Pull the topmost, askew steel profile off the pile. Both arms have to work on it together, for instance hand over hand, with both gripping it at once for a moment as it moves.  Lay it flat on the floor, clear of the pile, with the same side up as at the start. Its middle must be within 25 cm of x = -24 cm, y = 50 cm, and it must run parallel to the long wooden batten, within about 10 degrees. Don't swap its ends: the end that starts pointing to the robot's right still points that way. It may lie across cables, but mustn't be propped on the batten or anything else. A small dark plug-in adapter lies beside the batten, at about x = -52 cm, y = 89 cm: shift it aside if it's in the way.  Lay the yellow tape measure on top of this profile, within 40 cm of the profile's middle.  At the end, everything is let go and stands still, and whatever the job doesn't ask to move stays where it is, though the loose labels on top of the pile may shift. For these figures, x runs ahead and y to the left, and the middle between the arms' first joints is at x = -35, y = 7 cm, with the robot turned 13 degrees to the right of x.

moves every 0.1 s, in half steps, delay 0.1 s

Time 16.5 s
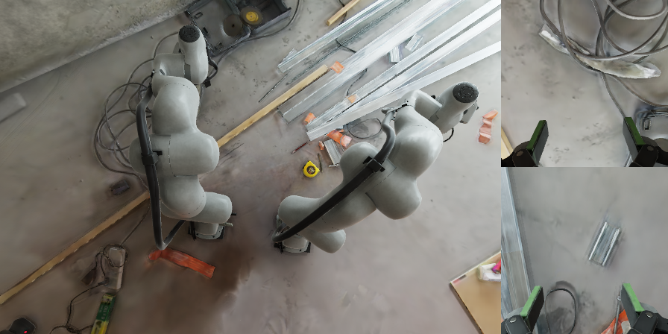C581 R694769344533594510530500405091e586671267 L458781399493599509451489587090e457666284

L725524504492496497500e574528537
L768524484492496497500e591532531
L703518482492496499500e572524521
L710520466492496501500e580528516
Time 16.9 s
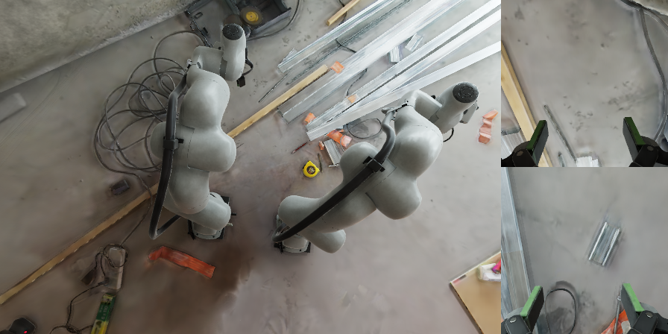C581 R694769344533594510530500405091e586671267 L496784397496600506452493588090e468669288

L710522447492496501500e583530508
L736524423490496503500e594532499
L751526399490498503500e603536488
L744528384492498505500e603538480
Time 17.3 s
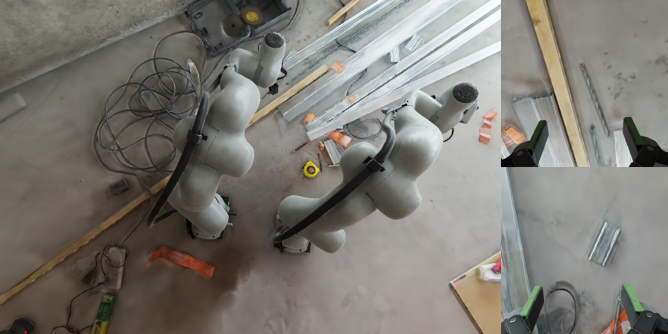C581 R694769344533594510530500405091e586671267 L526788388497600502453497588090e479673288

L719528378492498505500e598538472
L689526377495498507500e587536469
L661522380495498507500e577532466
L638518386497498506500e567530465
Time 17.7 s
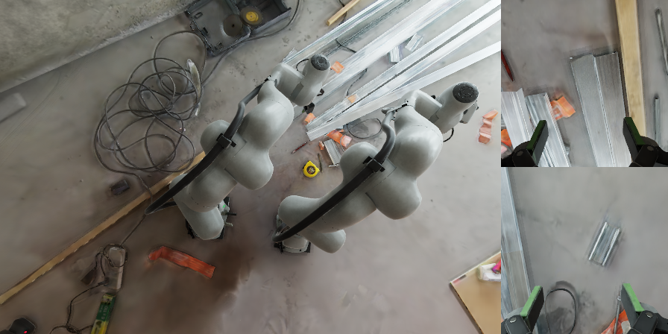C581 R694769344533594510530500405091e586671267 L563792367497600499456499590090e494677284

L614514394497498506500e557526464
L591512407497496506500e547524467
L569508423497496506500e538520474
L547506445499494506500e528516481
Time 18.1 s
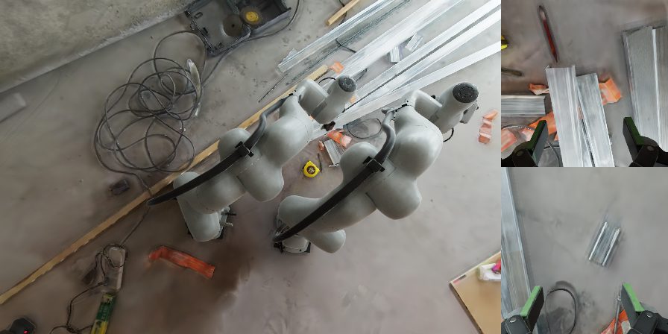C581 R694769344533594510530500405091e586671267 L583795349496600498458501591090e503681278

L525502467499494506500e517510488
L507500487499494506500e510506495
L496496500498494504500
L490496505498494504500
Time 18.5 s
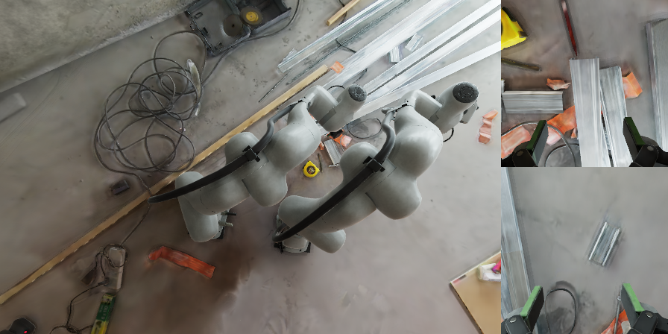C581 R694769344533594510530500405091e586671267 L589796342495600497459500591090e506683275

L490496505498494504500
L490496501498494504500
L492496501498494504500
L494498501
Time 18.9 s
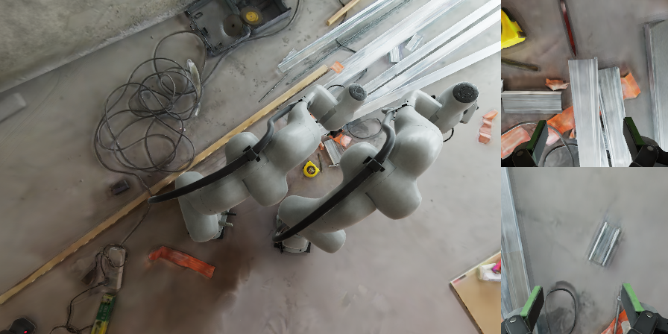C581 R694769344533594510530500405091e586671267 L589796343494600497458500591090e506683275

L496498500
hold
hold
hold
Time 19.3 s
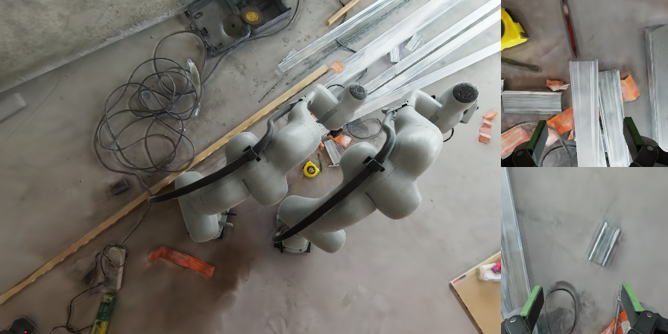C581 R694769344533594510530500405091e586671267 L588796343493600496456500590090e506683276

L509508507502500500484
L521516514502500500484
L540530522502500500487
L557542531e559568508
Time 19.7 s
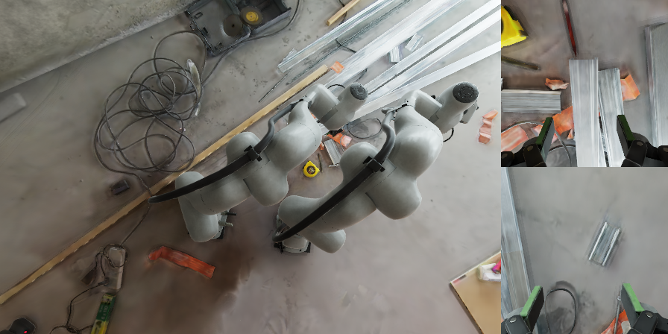C581 R694769344533594510530500405091e586671267 L589797343493600497456500590076e508685276

L572552535e569590511
L580558538
L582564538
L580568538500506500500
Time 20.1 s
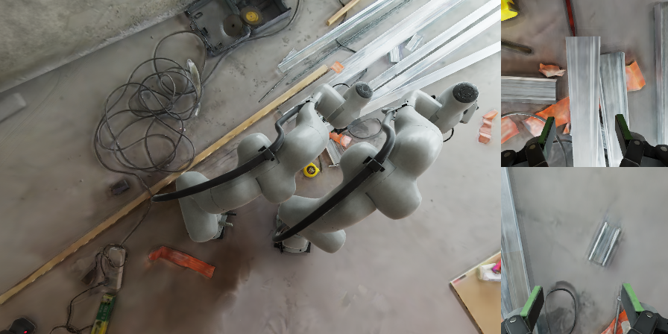C581 R694769344533594510530500405091e586671267 L599804348493600497454500589074e516696278

L566572534e554616521
L551574531e546606516
L533566525
L522552516502506500500
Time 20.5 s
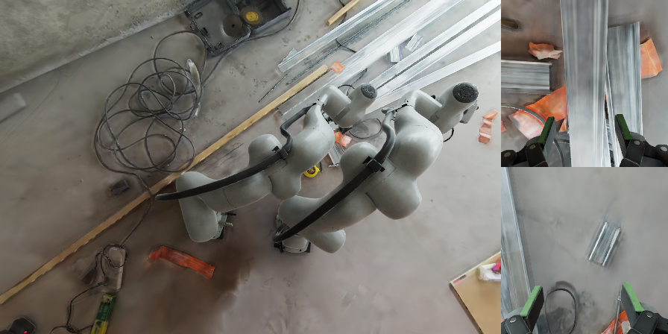C581 R694769345533594510530500405091e586671267 L606815351493600496454500589074e522709281

L515530509502506498460
L511510507502506498460
L507498507500506498460e507508493
L505494506500504498467
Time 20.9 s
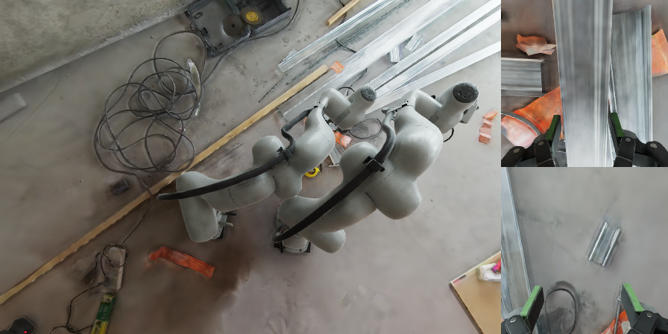C581 R694769345533594510530500405091e586671267 L607819352492600497454499589057e524715281

L504500504500504498477
L502500504500504498480
L502500504500504498480
L502500504500504498480
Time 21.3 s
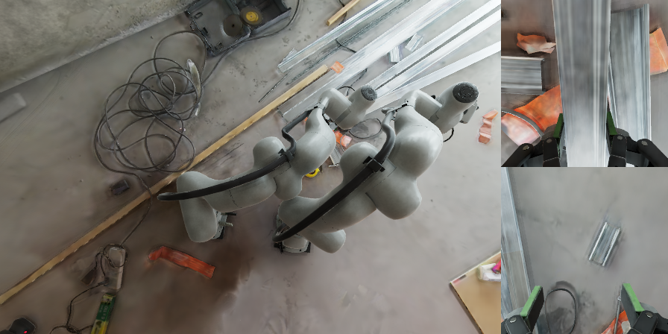C581 R694769345533594510530500405091e586671267 L607819352492600496455500589049e525715281

L504500502
L504500502
L504500500
L504500500
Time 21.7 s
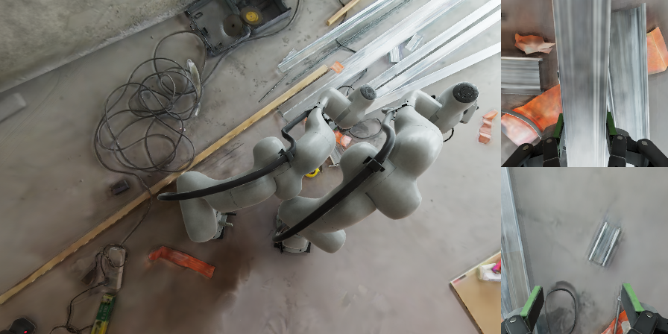C581 R694769345533594510530500405091e586671267 L607819352493600496455500589049e525715281

L500486496
L493472495500502500490
L479448488498502502490
L460424484498502504490e490438463
L448406479497502506490e484422455
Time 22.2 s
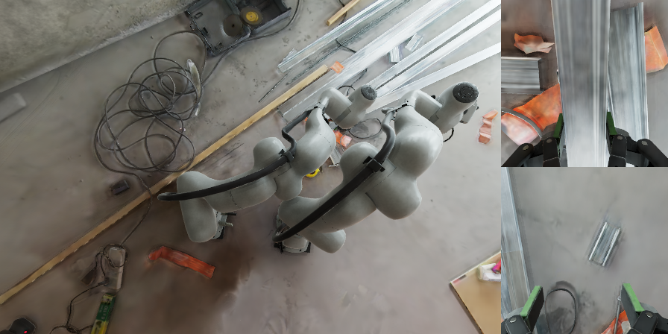C581 R694769345533594510530500405091e586671267 L607817353492600497456499590049e525714279

L425402471495502507490
L406410463493500507490
L392424460491500507490
L377438458488500505490
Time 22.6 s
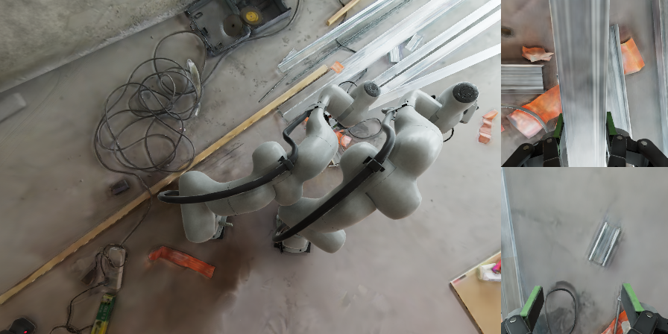C581 R694769345533594510530500405091e586671267 L602806353490600499458497591049e524707275

L369450456490500505490e448390443
L365458459492500505490e446394443
R496504504 L367464457494498505490
R491506509498500502500 L371470454494498501490
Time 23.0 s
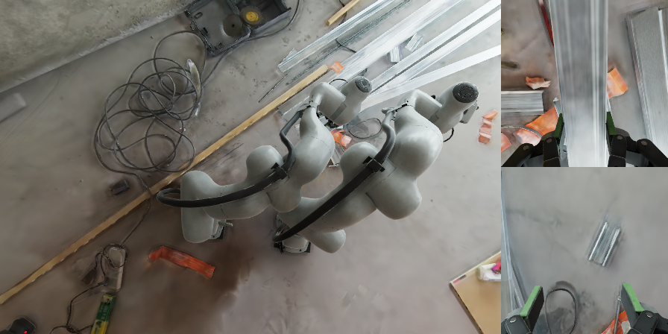C581 R694769345533594510530500405091e586671267 L588800351487599497461498592049e520697269

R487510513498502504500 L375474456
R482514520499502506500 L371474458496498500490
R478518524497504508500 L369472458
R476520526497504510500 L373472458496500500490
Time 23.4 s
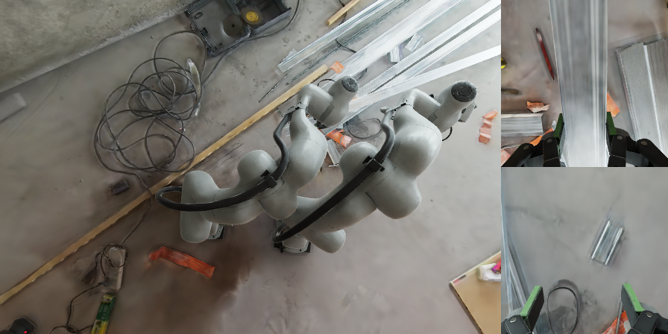C581 R692770347532594511531500405091e586671268 L572796349486599496462498593049e513686264

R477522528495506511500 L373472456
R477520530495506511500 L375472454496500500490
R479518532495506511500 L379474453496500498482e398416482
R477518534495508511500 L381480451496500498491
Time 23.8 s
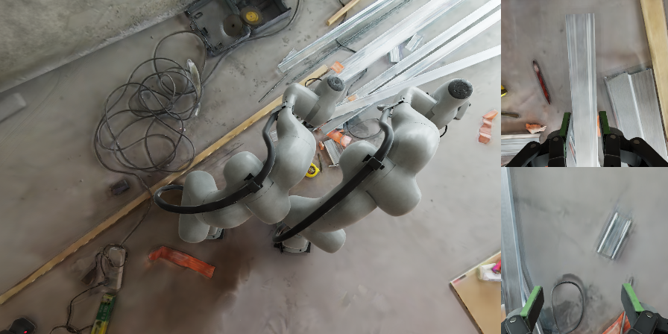C581 R689773349528595510532501405091e587672269 L559792348484599496463498593034e506678261

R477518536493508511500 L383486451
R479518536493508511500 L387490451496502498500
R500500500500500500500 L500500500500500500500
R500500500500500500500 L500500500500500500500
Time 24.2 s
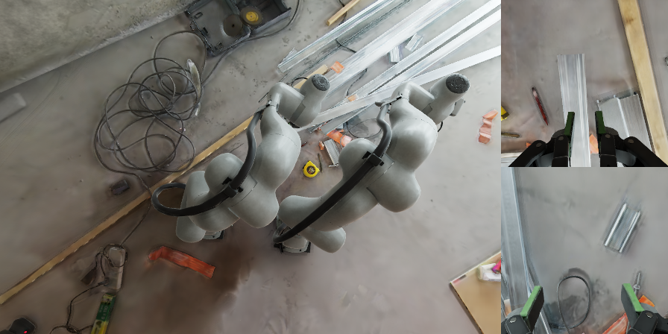C581 R685776353524597509532501405091e587673271 L544787347483598495465499594029e497671259

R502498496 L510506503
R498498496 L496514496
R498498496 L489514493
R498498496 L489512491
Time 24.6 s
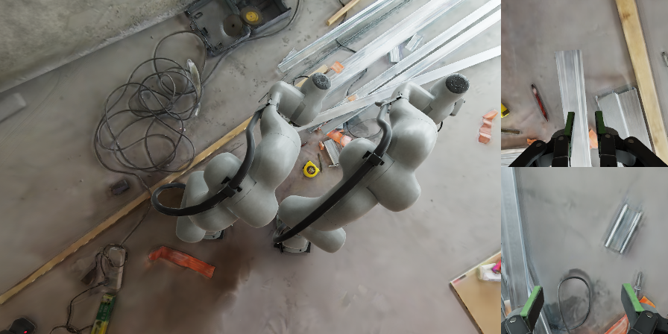C581 R686776353525596509532501405091e587673271 L547787348483599497466497594029e496671260

R498498496 L491510491
R498498496 L491510491e502500500
R498498496 L491510491
R498496496 L491510491
R498496498 L493508491
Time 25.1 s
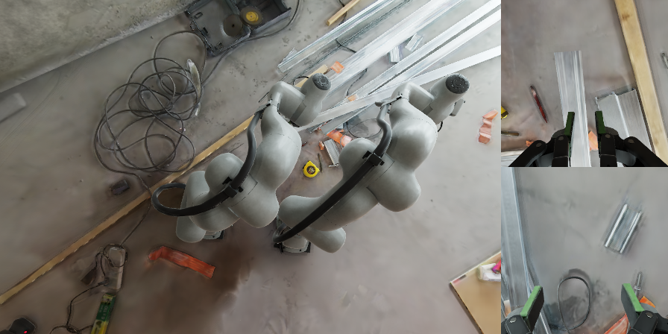C581 R686776353525596509532501405091e587673271 L546788348483598497466497594029e497672259

R496496500 L495504490
R496498500 L499502492
R496500500 L501500494
L502498496
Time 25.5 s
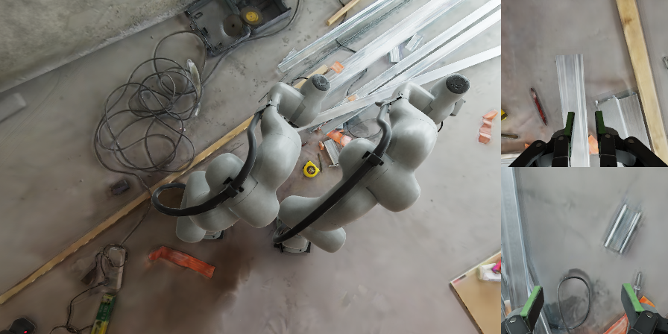C581 R686775353525596509532501405091e587673271 L545789348482598496465497594029e497672259

hold
hold
hold
L510510499500500498540
L520522500500500496540
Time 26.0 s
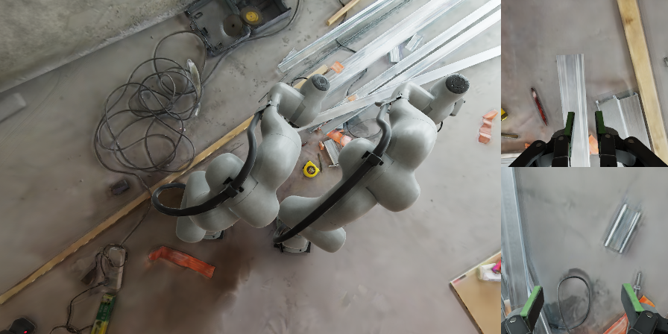C581 R686775353525596509532501405091e587673271 L545789347482598496464497593030e497672259

L534542503501498494540
L545560512503498494534
L554576523505500493524
L559584530507502493515
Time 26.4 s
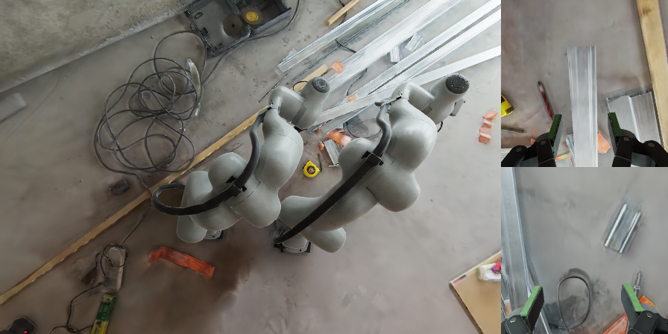C581 R686775353525596509532501405091e587673271 L550793344486599493462501592063e500673260

L560590536509502493506
L556592539509502493500
L544592538510504495500
L534588535508506497500
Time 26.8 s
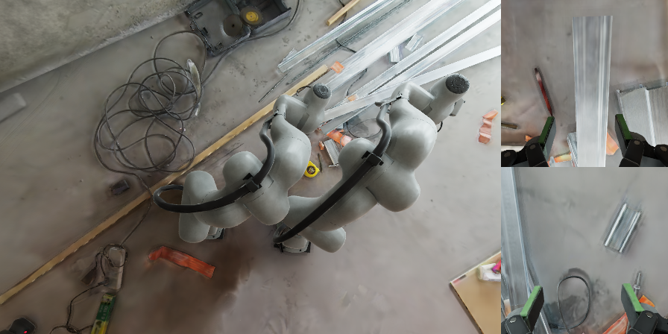C581 R685775353525596509532501405091e587673271 L558805344491599493460502591074e507680262

L521574534508506499500
L513560533506506499500
L509540531506506499460
L507524529506506499460
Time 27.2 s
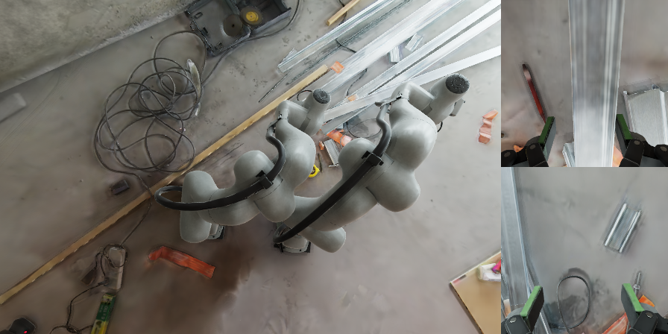C581 R685776353525597509532501405091e587673271 L560815345491599494459502591073e513686263

L509512527506506497460
L508508523506506497467
L508510521506506497477
L508510521506506497479
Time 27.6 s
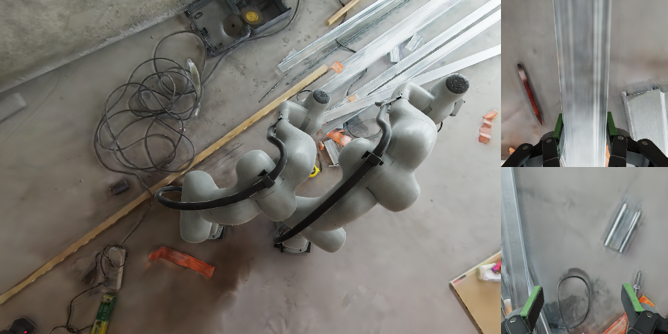C581 R685775353525596509532501405091e587673271 L560816346490599494459501591050e514687264

L508510521506506497479
L510508515504504498479
L509506509
L509504505
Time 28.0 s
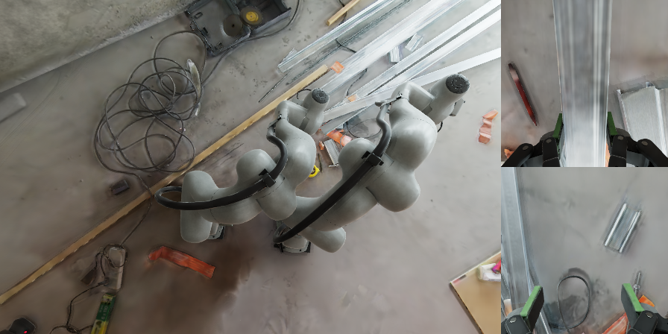C581 R685775353525596509532501405091e587673271 L560817348491600496461500592050e514687264

L506502501
hold
L496484496500500502490
L489470495
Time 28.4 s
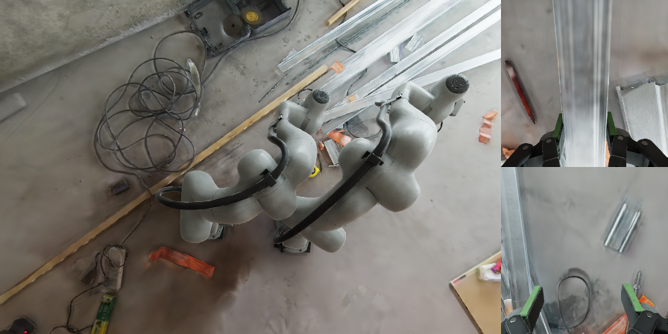C581 R685775353525596509532501405091e587673271 L561818349492600497462500592050e515688264

L473446489499500506490
L456422484497500508490
L443406475495500511490
L420402464493500511490
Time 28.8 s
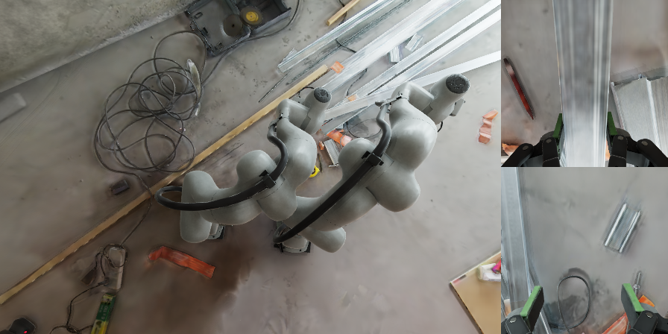C581 R685775353525596509531501405091e587673271 L561812351490600499463497593050e513686263

L401406455491500509490e406410483
L388416447489500509490e394406486
R496504504 L376430442487500507490
R491506511498500502500 L369440438486498505490
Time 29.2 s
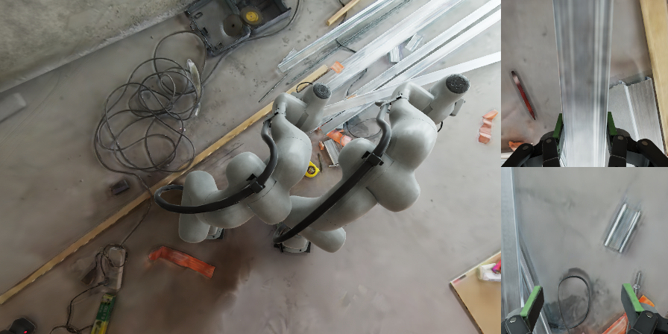C581 R685775353525596509532501405091e587673271 L552802351487599501465495593050e505678261

R487510515498502504500 L369450436486498505490
R482514522499502506500 L371458436486498505490
R483518528499504506500 L373462436488500503490
R483522532499504506500 L377468438488500501490
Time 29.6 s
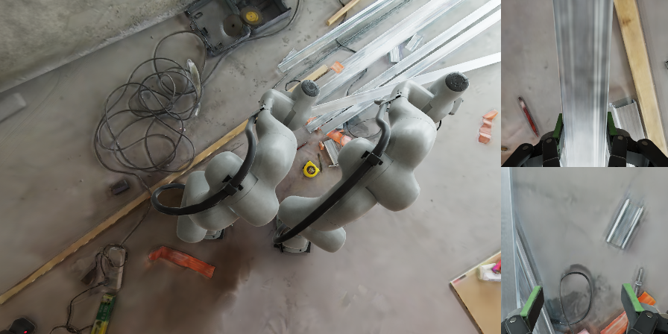C581 R683776354522597508532501405091e587673272 L539796349484599500466495594050e495671261

R483526534497506506500 L379472437488500501490
R483528536497506506500 L383476435488500499490
R485528536497506506500 L389482434488500497490
R485528536499506506500 L393486432485498493490
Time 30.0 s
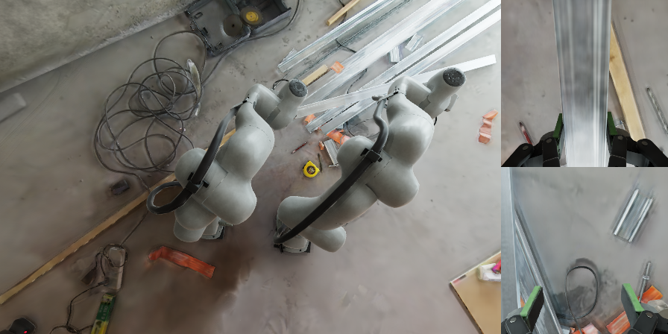C581 R679778358518598506531500405091e587675274 L521789348479598502468491594050e474663264

R485526536499506508500 L395488428481498492490
R485526534497506508500 L397484430481500492490e292504530
R485526536497506506500 L395480434485500495490e317510500
R485526536497506506500 L394476440490502499490
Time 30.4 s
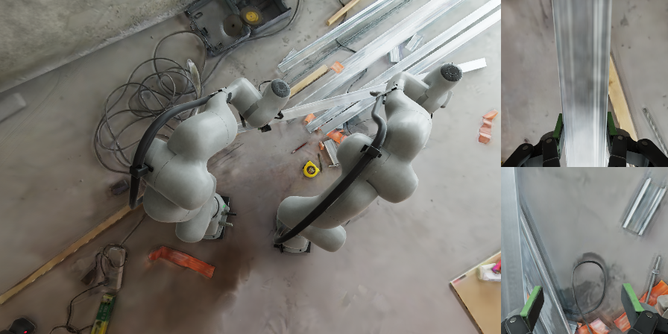C581 R675781362514599505530500405091e588677277 L508787343483598497468497595050e449661269

R485526536499508506500 L392476444492504503490
R485526536499508506500 L392476446492504503490e371518454
R487526535497508506500 L390476446492504503490e380520441
R487526533497506506500 L388476449492504505490
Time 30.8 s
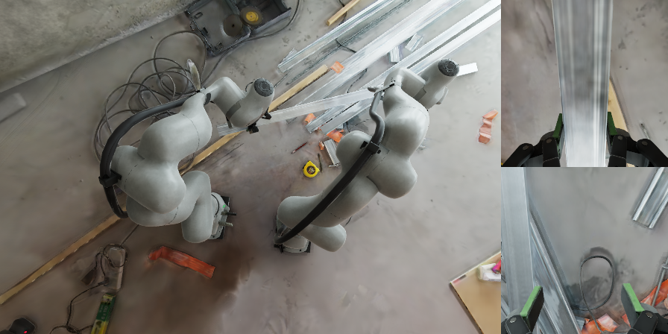C581 R672783366510599504529500404091e589680280 L495783340483598496468498595050e434662265

R485528536497506506500 L385476449494506505490
R485528536497506506500 L383476449495506507490
R487528535497508506500 L387476449494508505490e406532419
R487528535499508506500 L386476447494508505490e415534410
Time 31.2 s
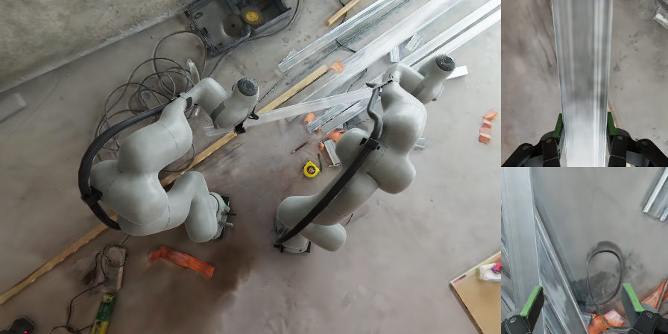C581 R668786370506600502528500404091e590682283 L481779338482598495469499595050e424664256

R487528535499508506500 L387478449494508505490
R487528533497508506500 L389478451495508507490
R485528534497508506500 L389478451497508506490
R485528536497508506500 L389478451497510506490
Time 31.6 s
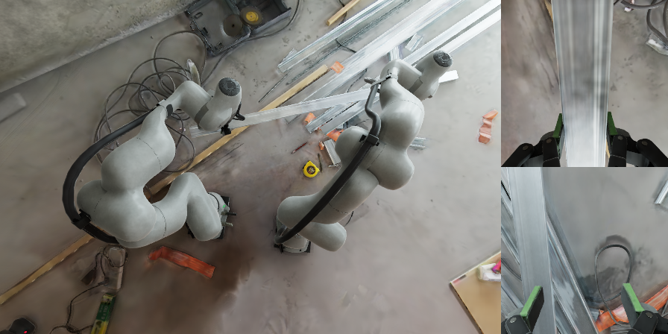C581 R665788374502600501527500404091e590685286 L467775336481598495470499595050e416667246

R485528536497506506500 L393478450497510506490e433552410
R487528535497506506500 L393480450497510506490e441554409
R487528535499508506500 L393480450497510506490
R487528535499508506500 L395480452497510506490
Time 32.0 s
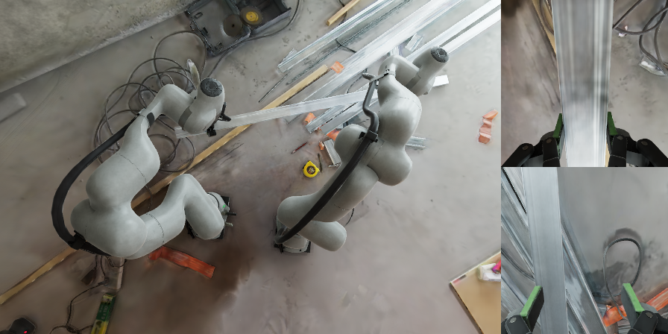C581 R661791377499600499527500404091e591688288 L454771334480598495471499596050e411671237

R491526531499508506500 L397480452497510506490
R495524527498508504500 L397480452497510506490
R498520522498506502500 L403484453497510506490
R500518518498506502500 L428492459497508506490
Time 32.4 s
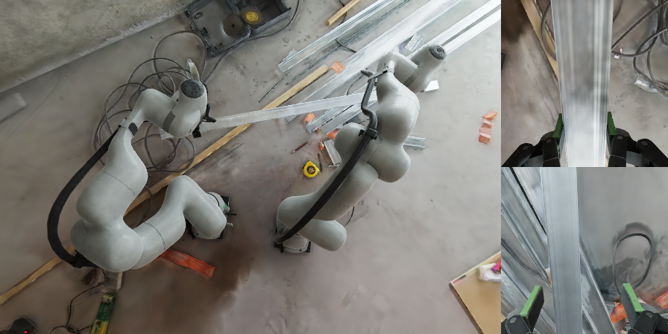C581 R659793381495600499525500403091e592691290 L439766331479598495473499596049e407677226

R503514514498506500500 L438496462495508507490
R505512510498506500500 L446500465495508507490
R507512507498506500500 L449502467495508507490
R507512505500506498500 L451502469495508507490
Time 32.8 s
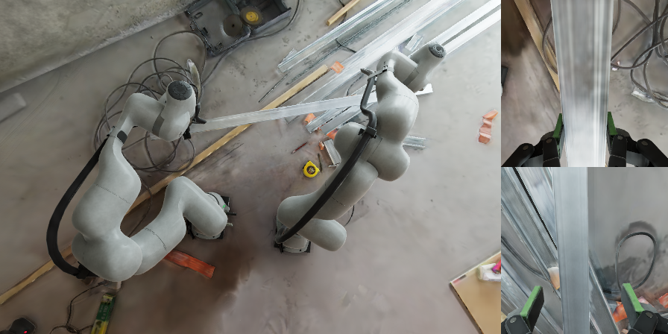C581 R658793382494600498526500403091e593693291 L432764329478598496474498597049e406680220

R507512505500506498500 L455502468494508505490
R507512505 L459504470494508505490
R507508505 L461506472494508505490
R506504503 L463506473494508505490
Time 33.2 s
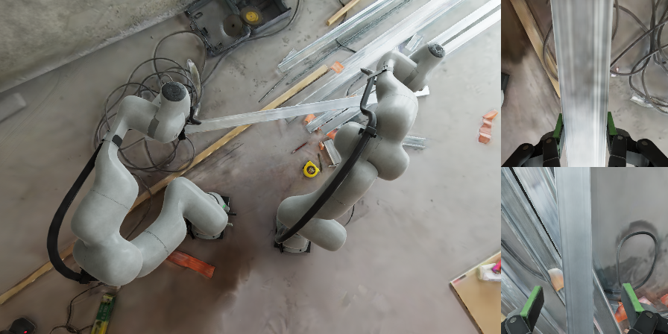C581 R658794382494600498523500403091e593693292 L428763328478597496474498597049e406682217

R504502502 L465506473492508505490
R504498502 L467506473492506505490
L471508475492506505490
L476508476494506505490
